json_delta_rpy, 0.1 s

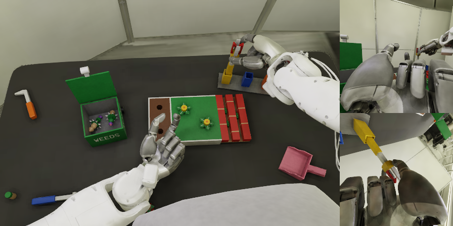R 677 -149 151, 38 60 -71, -86 52 -3, 31, tips -50 -70 198, -46 -108 197, -28 -73 100, -8 -77 94, 10 -85 84. L 464 60 169, 65 -29 71, 25 -79 -55, 28, tips -49 74 194, -48 110 192, -28 77 99, -7 79 94, 11 86 83. Camera 174 71 766, 45 -2 -89, -4 -100 0

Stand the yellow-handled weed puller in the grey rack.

{"right": {"position": {"x": 0.2, "y": 0.5, "z": -4.8}, "grip": 0.00}, "left": {"grip": 0.33}}
